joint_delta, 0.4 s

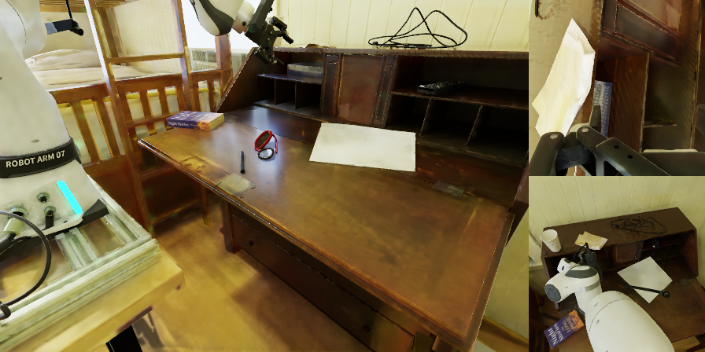R joints -30 22 38 -110 -95 142 -5, 747 0 230, 69 -43 -59, -67 -7 -74, 88. Camera -37 -623 299, 63 61 -49, 68 -73 -3

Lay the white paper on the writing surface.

R465478508480390546712500
